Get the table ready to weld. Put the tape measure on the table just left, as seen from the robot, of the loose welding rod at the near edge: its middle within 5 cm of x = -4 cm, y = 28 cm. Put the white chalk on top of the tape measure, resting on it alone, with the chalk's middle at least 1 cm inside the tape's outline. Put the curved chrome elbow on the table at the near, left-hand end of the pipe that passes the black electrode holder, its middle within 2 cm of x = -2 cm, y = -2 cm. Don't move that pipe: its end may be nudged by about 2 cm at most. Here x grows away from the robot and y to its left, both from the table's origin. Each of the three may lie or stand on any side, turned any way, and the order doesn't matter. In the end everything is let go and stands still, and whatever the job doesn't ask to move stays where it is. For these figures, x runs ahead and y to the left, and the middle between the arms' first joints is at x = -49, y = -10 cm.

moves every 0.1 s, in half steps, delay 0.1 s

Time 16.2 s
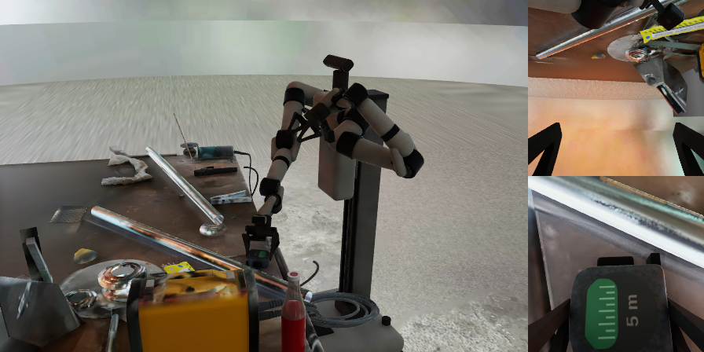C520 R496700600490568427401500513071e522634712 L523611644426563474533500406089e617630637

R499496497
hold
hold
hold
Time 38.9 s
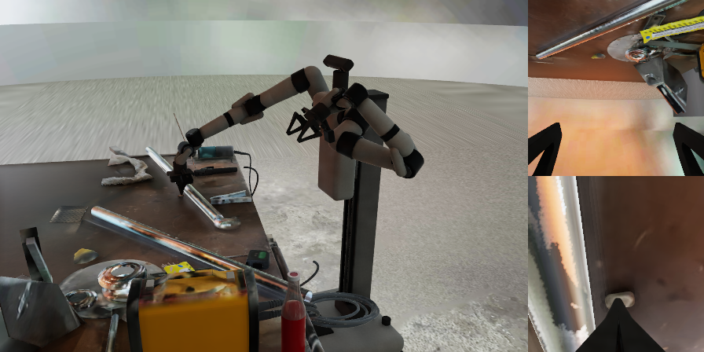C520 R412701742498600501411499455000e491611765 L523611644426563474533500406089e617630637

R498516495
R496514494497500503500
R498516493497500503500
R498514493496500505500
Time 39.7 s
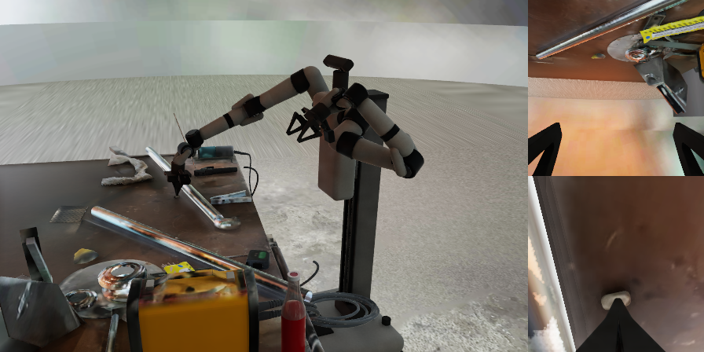C520 R407701739490599497411490455000e490612764 L523611644426563474533500406089e617630637

R504516499
R506512500
R508512501
R508512501
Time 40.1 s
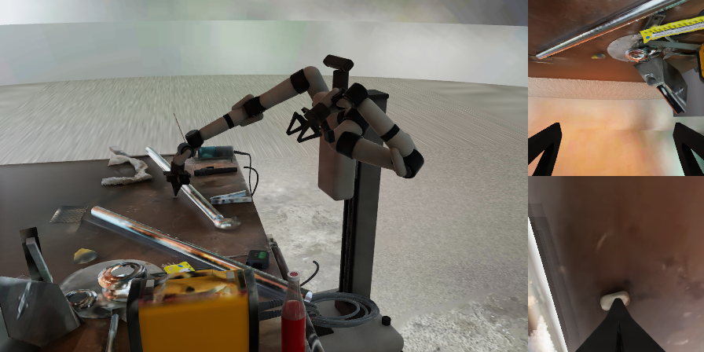C520 R406701738488599495411487455000e490612765 L523611644426563474533500406089e617630637

R508512501
R500500500500500500500
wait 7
R500492500
R500484500
R501478498
R496472501
R495466502497510501538
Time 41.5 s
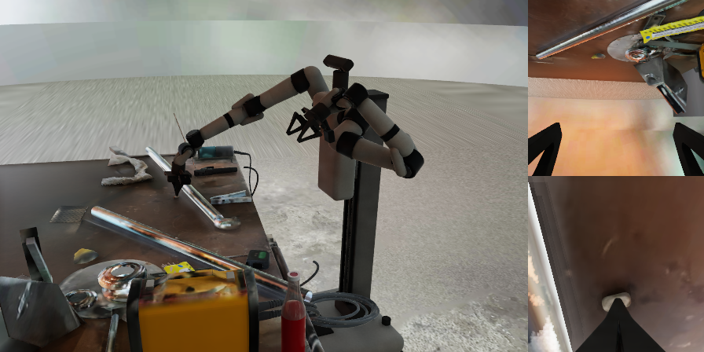C520 R408701738489599495411488455000e491610766 L523611644426563474533500406089e617630637

R491458501496518501538
R490460498495528502527
R491470501493536502507
R494478498492536504500
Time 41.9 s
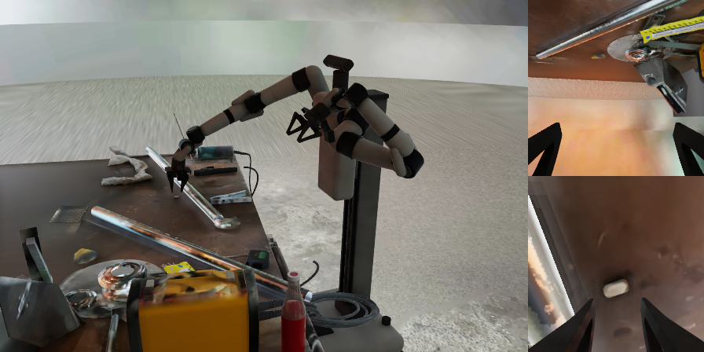C520 R408697738489599494405488471037e491608768 L523611644426563474533500406089e617630637

R493480502492538504500
R494478500492538504500
R492476499490538503500
R492478497490536503500
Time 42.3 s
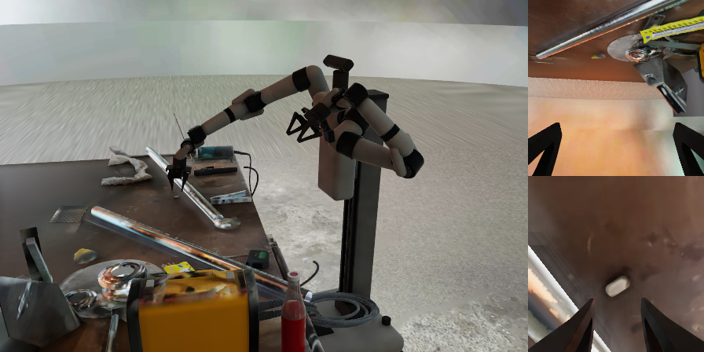C520 R408696739487599492401487499037e491607769 L523611644426563474533500406089e617630637

R492478497493538502500
R493478495491538501500
R495478492490538503500e499502504
R495480490490538503500e497504503
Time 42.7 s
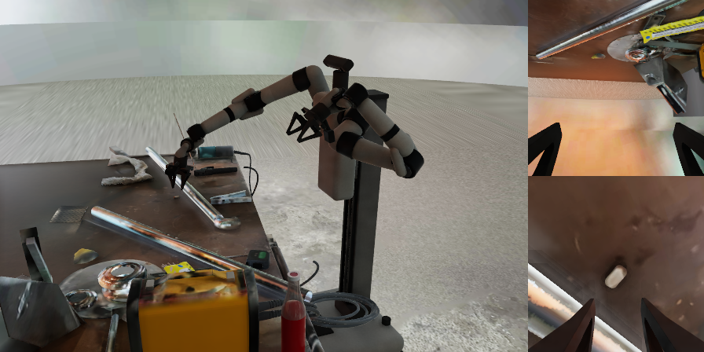C520 R408694740485598492405487527037e491607769 L523611644426563474533500406089e617630637

R499486491489536500500
R502494501492538499500
R500490500491540501500
R498486493491538501500
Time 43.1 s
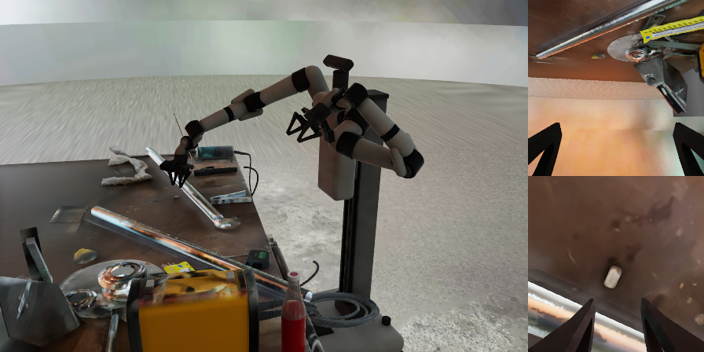C520 R408691740481598490416489553037e490608769 L523611644426563474533500406089e617630637

R498488495492538499500
R501490492489538500500
R502492494491538501500
R501496498496522499500
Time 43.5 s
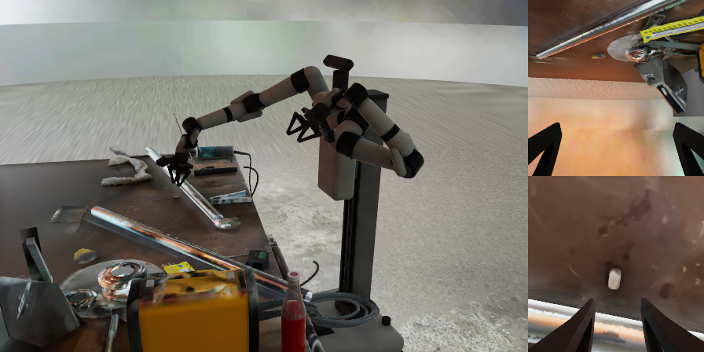C520 R408689739478597490437493577037e490609768 L523611644426563474533500406089e617630637

R498494499498506499500
R498492493
R495490496
R496490494
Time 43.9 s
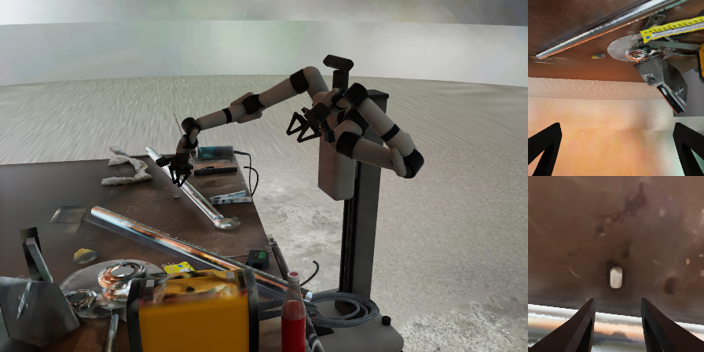C520 R408690739478597490439494579037e490610768 L523611644426563474533500406089e617630637

R497492497
R496494499
R497494497
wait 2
R497516501500506500500
R496534501500510500500
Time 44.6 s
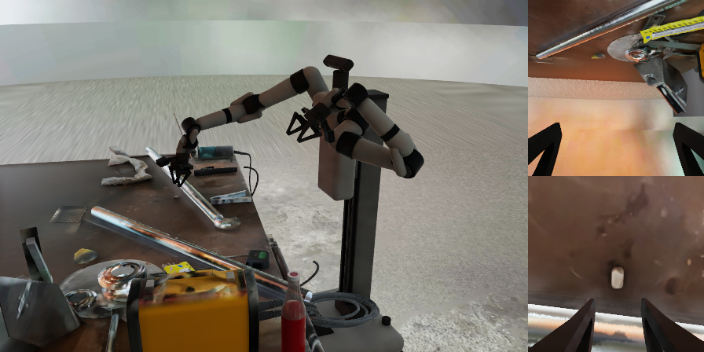C520 R408690739478597490440495580037e490611766 L523611644426563474533500406089e617630637

R497546501502506501500
R502550494
R502542494501502498500
R502522494
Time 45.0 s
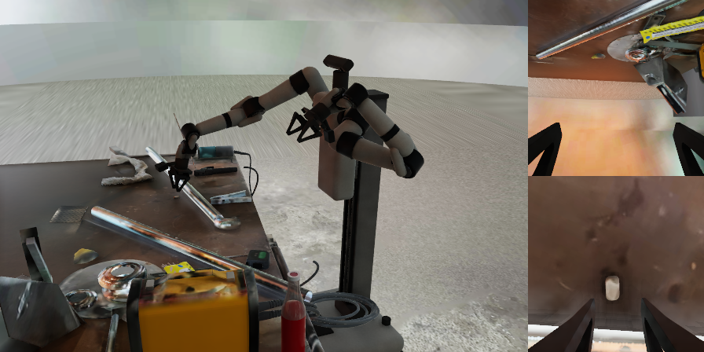C520 R407697740477597492444493582037e490613762 L523611644426563474533500406089e617630637

R504518489
R501520492
R501524496
R505524498
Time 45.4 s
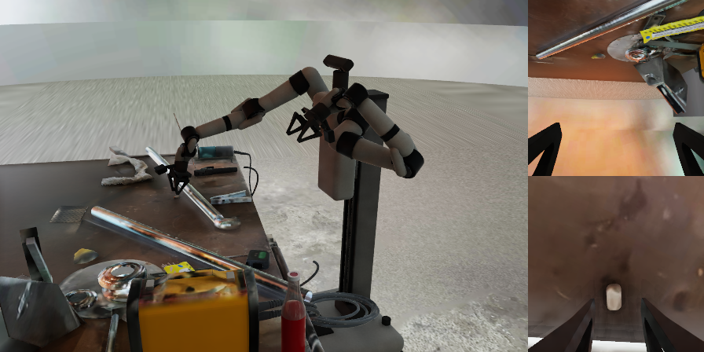C520 R406699739477597492443493582037e490614759 L523611644426563474533500406089e617630637

R506522496
R504520495
R503520497
R503516499
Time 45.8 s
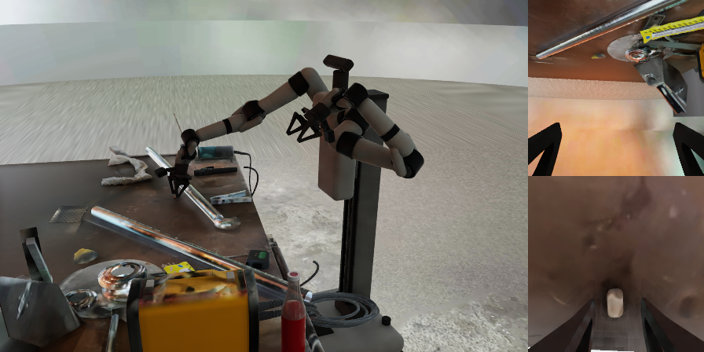C520 R406702739477597492444493582037e490616757 L523611644426563474533500406089e617630637

R504510495
R504506495
R501504496
R501504496
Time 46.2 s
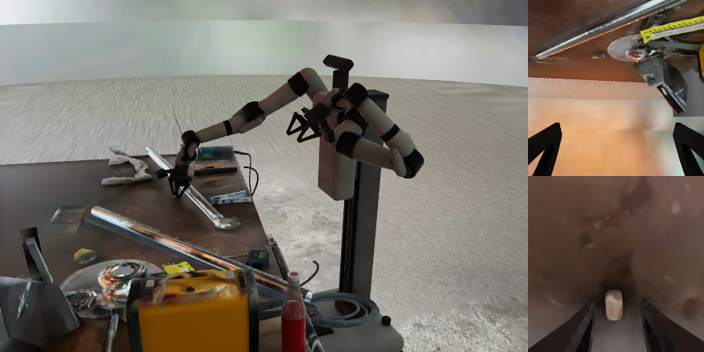C520 R407703739478597492444494582037e490617757 L523611644426563474533500406089e617630637

R501504496
R503504497
hold
hold
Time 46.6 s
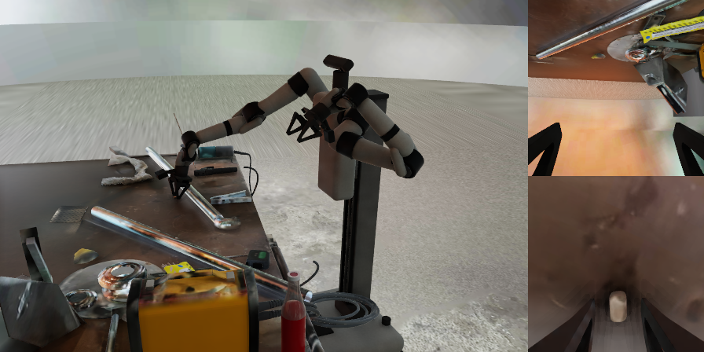C520 R407703738478597491444495582037e490617757 L523611644426563474533500406089e617630637

R497498503
R497498503
hold
hold
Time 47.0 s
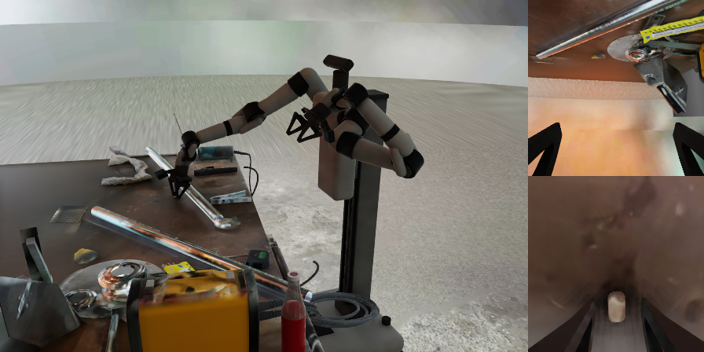C520 R407703739478597492443494582037e490617757 L523611644426563474533500406089e617630637

hold
R503502499498500499495
R503502499500500500495
R497498501499500502491
R497498503500500500491
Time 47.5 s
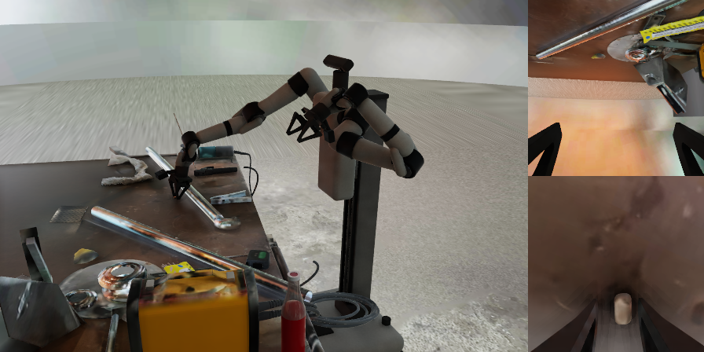C520 R407703737478597490443495582031e490617757 L523611644426563474533500406089e617630637

R498498506500500500491
R500498500500500500491
R503500499500500500491
R499500502500500500492
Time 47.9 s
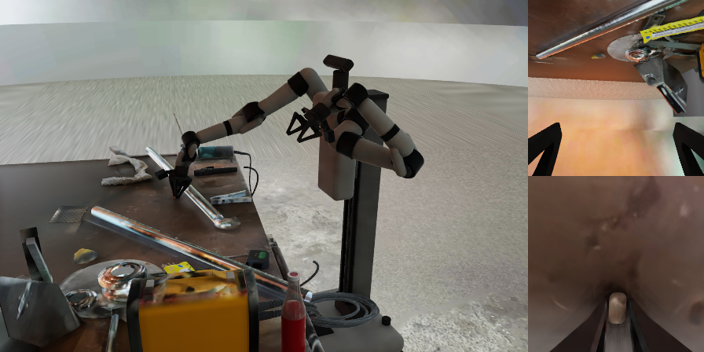C520 R407703738478597491443495582016e490617757 L523611644426563474533500406089e617630637

R501502503500500500494
R501502503500500500494
R501500498500500500495
R500500500500500500495
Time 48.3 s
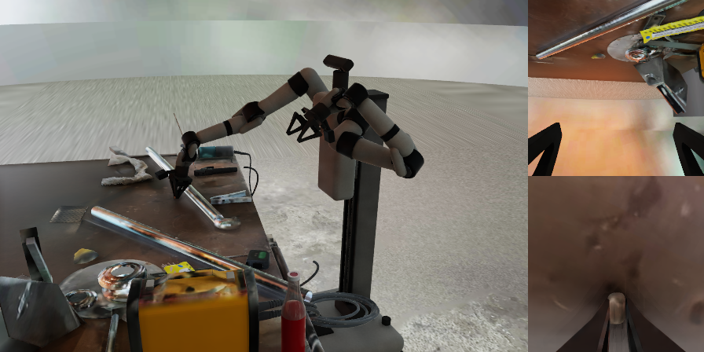C520 R407703738478597491443495582013e490616757 L523611644426563474533500406089e617630637

R499472502500500500506
R499442502
R492406505
R484384509
